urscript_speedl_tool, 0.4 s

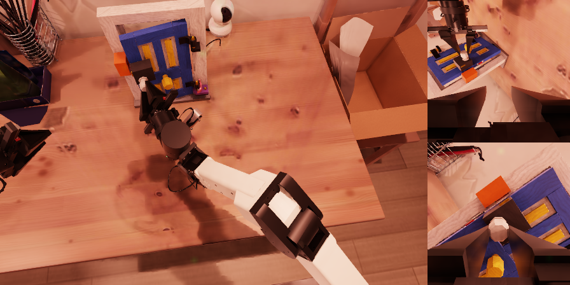R -165 568 398, -46 -11 88, 54 -82 18, 24. L -348 510 231, 40 61 69, -64 72 -27, 36. Camera 752, 0 91 40, 100 0 0

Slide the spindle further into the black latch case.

speedl(in_tool([-0.009, 0.020, -0.071, 0.32, 0.44, -0.30]), a=5) # right
rq_move(255) # right
speedl(in_tool([0.000, 0.000, 0.000, 0.00, 0.00, 0.00]), a=5) # left
rq_move(150) # left
